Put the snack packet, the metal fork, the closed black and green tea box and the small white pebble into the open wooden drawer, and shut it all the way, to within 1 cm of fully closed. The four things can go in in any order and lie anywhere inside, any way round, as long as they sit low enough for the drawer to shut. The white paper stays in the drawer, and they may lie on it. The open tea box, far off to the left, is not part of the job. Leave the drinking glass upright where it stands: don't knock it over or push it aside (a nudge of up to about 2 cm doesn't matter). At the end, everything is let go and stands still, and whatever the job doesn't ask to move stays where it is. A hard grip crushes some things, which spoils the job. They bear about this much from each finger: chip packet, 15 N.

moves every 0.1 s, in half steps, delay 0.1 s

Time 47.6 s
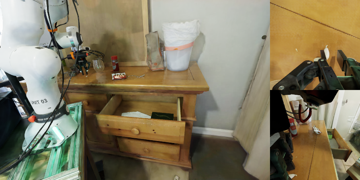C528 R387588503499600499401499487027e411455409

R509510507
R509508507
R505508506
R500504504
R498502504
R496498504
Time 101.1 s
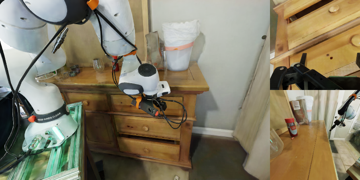C528 R518620414512587549422478559087e463477338

hold
hold
hold
hold
hold
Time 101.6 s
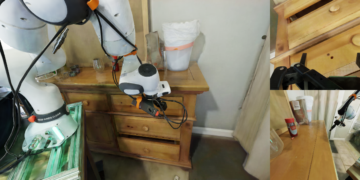C528 R518620414512586549422478559087e463478338

hold
hold
hold
hold
hold
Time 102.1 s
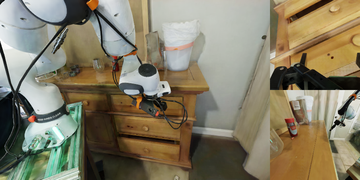C528 R518620414512586549422478559087e463478338

hold
hold
hold
hold
hold
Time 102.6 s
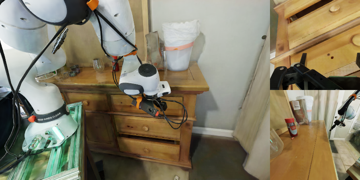C528 R518620414512586549422478559087e463478338

done
